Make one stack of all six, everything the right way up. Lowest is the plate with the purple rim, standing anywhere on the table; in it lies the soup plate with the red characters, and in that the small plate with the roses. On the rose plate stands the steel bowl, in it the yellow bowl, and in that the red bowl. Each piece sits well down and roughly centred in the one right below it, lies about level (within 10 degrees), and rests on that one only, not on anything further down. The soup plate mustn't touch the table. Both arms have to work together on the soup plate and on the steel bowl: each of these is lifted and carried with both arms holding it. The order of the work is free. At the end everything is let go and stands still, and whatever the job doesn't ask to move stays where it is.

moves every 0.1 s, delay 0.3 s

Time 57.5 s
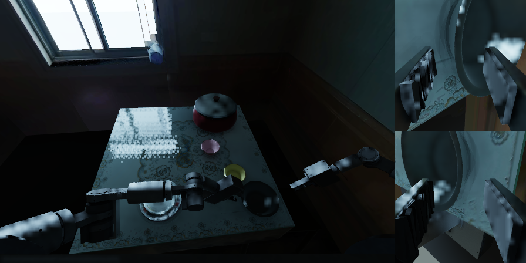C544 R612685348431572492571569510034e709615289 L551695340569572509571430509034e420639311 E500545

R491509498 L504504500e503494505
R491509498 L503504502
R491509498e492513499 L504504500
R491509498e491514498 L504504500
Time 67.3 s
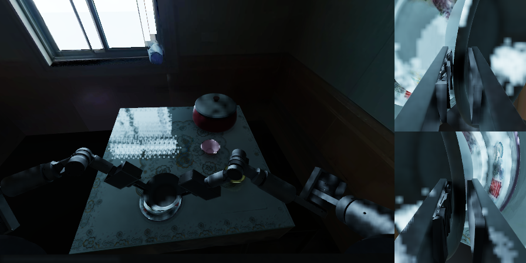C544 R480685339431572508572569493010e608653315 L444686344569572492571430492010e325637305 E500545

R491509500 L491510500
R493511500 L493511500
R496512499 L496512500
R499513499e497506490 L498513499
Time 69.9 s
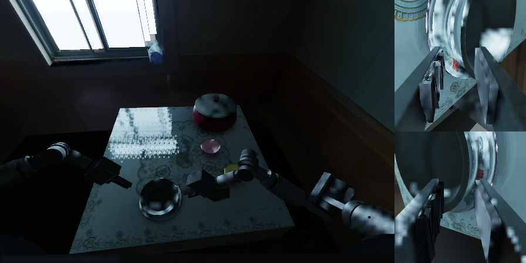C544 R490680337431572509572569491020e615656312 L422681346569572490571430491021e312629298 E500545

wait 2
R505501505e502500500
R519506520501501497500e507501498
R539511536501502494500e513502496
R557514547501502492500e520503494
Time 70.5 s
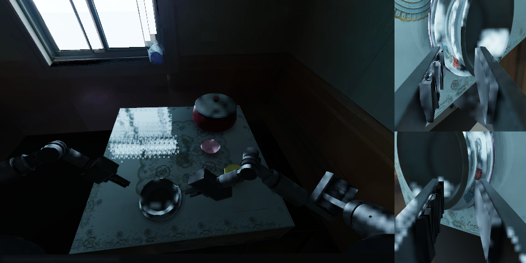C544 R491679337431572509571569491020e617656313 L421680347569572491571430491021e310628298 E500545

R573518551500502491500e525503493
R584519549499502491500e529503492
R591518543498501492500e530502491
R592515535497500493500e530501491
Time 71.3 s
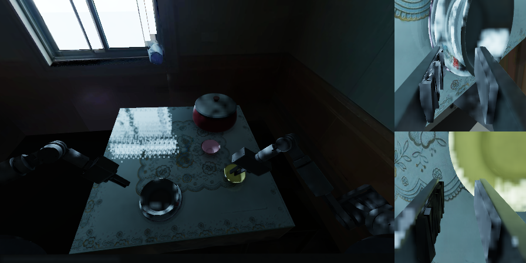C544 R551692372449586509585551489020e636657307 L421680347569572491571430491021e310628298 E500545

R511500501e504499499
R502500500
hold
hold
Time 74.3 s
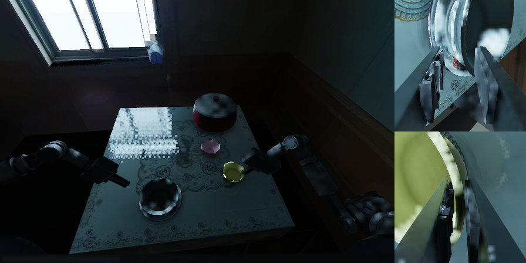C544 R560696375453588506587548489007e636658306 L421680347569572491571430491021e310628298 E500545

R473459492
R477466494
R482474495
R491487497
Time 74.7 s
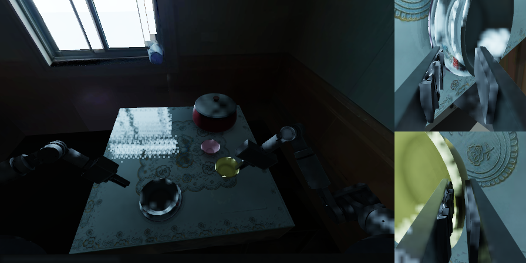C544 R549678370453588506587548489007e627655312 L421680347569572491571430491021e310628298 E500545

R498497500
hold
hold
R481503497499500501493e489500500
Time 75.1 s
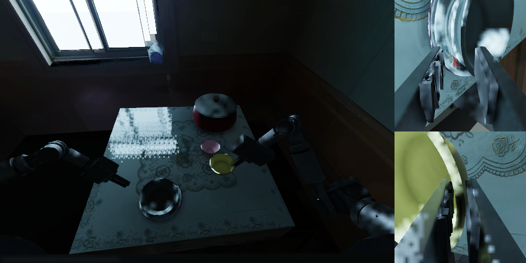C544 R543670368452588506587548489008e620653316 L421680347569572491571430491021e310628298 E500545

R433510488497501502493e462497500
R384516472496501502493e433492498
R358516455498499502493e416485492
R362512444501498501493e417479487
R388506444503498500493e431478485
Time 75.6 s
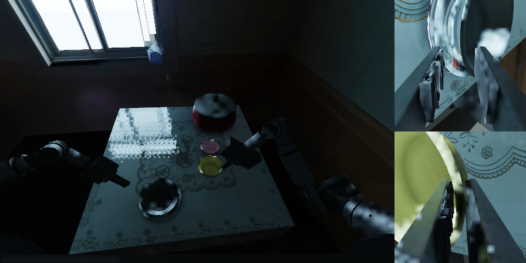C544 R522673365451587505586549486007e609651315 L421680347569572491571430491021e310628298 E500545

R433501462503498500493e457484489
R476499485e485494496
R496500497
hold
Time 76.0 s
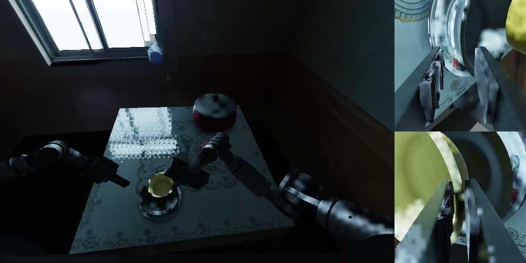C544 R470678343450586505585551488007e579644311 L421680347569572491571430491021e310628298 E500545

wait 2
R499505500
R499509499
R499511499
R499512499
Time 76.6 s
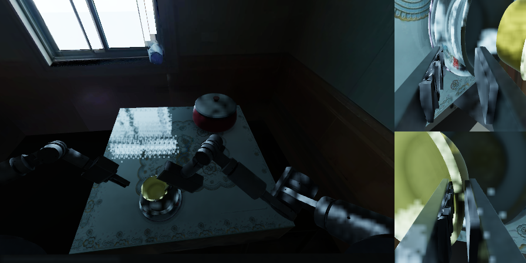C544 R467679341449586506585551489007e575643309 L421680347569572491571430491021e310628298 E500545

R500512499
R500512500
R500512500499500500494
R500512499
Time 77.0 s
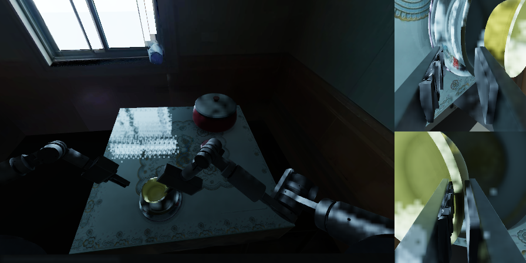C544 R466683340449586506585551489007e576644308 L421680347569572491571430491021e310628298 E500545

R500512499
R500512500e504501502
R500512500e504501503
R501512501
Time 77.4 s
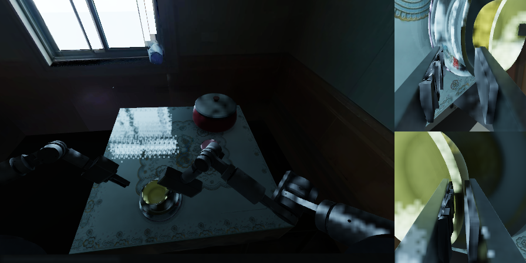C544 R466688340449586505585551488007e577645307 L421680347569572491571430491021e310628298 E500545

R501512500
R500512499
R500512500
R500511500
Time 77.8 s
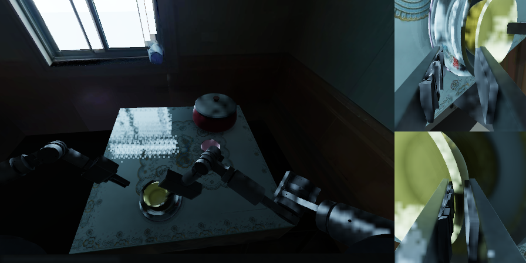C544 R466694340449586505585551488007e578646307 L421680347569572491571430491021e310628298 E500545

R500507499
R500505499
R500502500499500500514
R499500500499500500511
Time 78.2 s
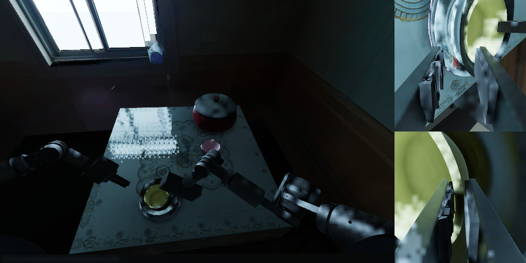C544 R466698341449586505585551488007e578647306 L421680347569572491571430491021e310628298 E500545

R502493500
R507488500
R513479500
R517471499
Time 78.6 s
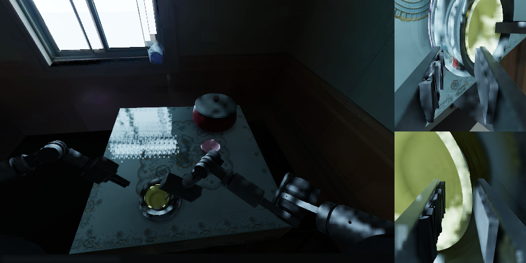C544 R466699340449586504585551488018e578647306 L421680347569572491571430491021e310628298 E500545

R519468499
R520467499
R515474500
R511480501e508497510
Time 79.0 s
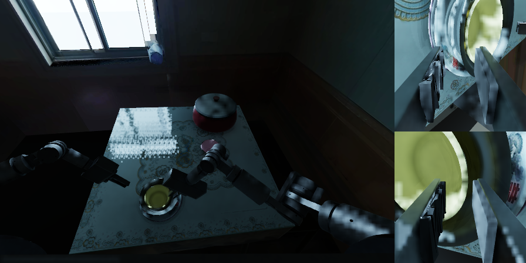C544 R472688339450586504585551488018e582648308 L421680347569572491571430491021e310628298 E500545

R506490501e505498507
R501498501
hold
hold
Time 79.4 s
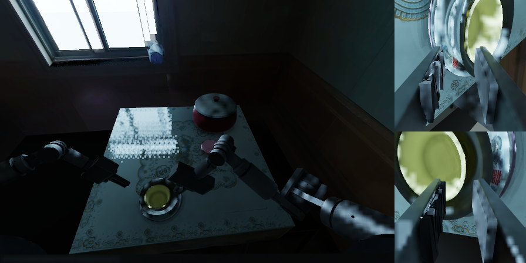C544 R478678339449586504585551488018e586647312 L421680347569572491571430491021e310628298 E500545

R506503512e505500503
R523511543500503500500e515500510
R546518579500507500500e528499518
R568522603500510501500e538496523
R586521612501511501500e545494525
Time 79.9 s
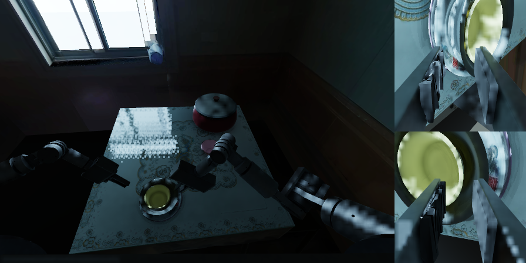C544 R481679345449586505585551487018e588647314 L421680347569572491571430491021e310628298 E500545

R597517607502511502500e546492524
R596512592502511503500e543492519
R582508568502510502500e535492514
R550503539502506501500e522495507
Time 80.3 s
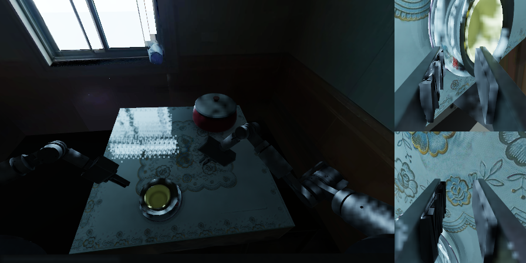C544 R512688390449585513582553476018e604645323 L421680347569572491571430491021e310628298 E500545

R519501514e508498503
R503500502
hold
hold
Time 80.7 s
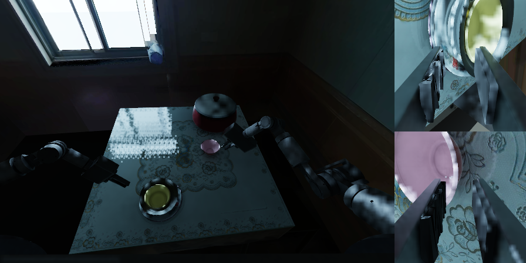C544 R540691415449583521577556469018e617643328 L421680347569572491571430491021e310628298 E500545

hold
R496502501500500500516
R492505502500500500516
R492507503
R492507503
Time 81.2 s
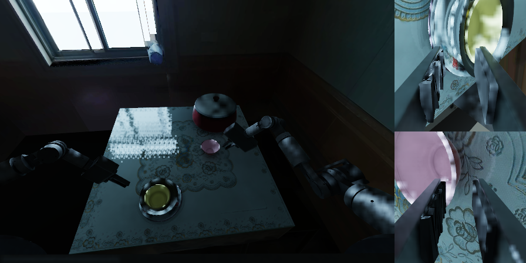C544 R540691415449583521577556469024e617642329 L421680347569572491571430491021e310628298 E500545

R492508502
R493508502
R494509502
R494509503
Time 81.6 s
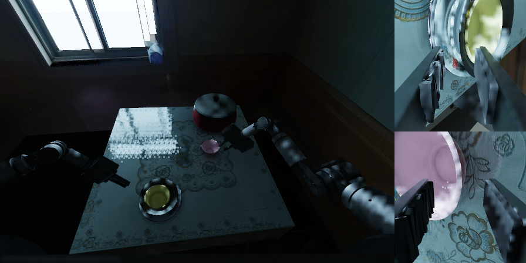C544 R536694416449583521577556468034e614642329 L421680347569572491571430491021e310628298 E500545

R494509502
R493509502
R494509502
R494508502
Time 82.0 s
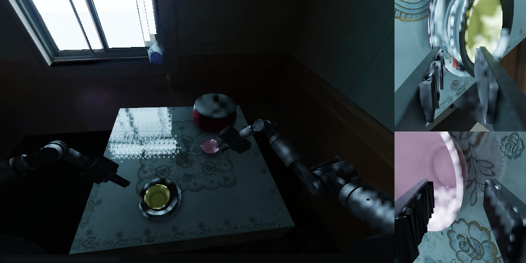C544 R534698417449583521577556468034e611641330 L421680347569572491571430491021e310628298 E500545

R495506502
R496504501
R498502500500500500466
R500500500500500500466
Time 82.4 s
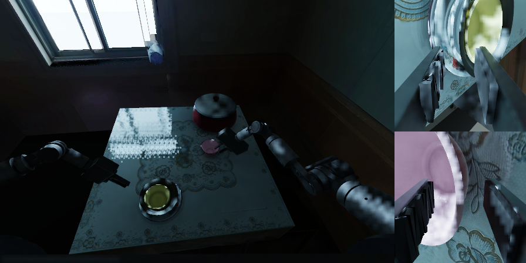C544 R531702418449583521577556468034e608640330 L421680347569572491571430491021e310628298 E500545

R500500500500500500492
hold
hold
hold
